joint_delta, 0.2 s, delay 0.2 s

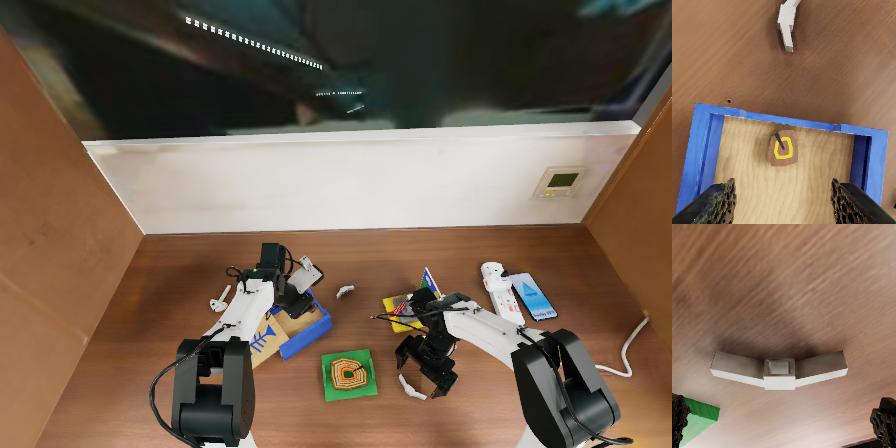R joints 21 101 61 -58 -18 64, 222 -104 51, -25 23 -94, -69 -72 0, 87. L joints -3 102 73 -40 20 42, 401 176 117, 34 -36 -87, -74 -67 -1, 43. Camera -49 68 882, 69 2 -72, 0 -100 -3

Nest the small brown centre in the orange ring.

R500500500500500500501 L504508486533498483499
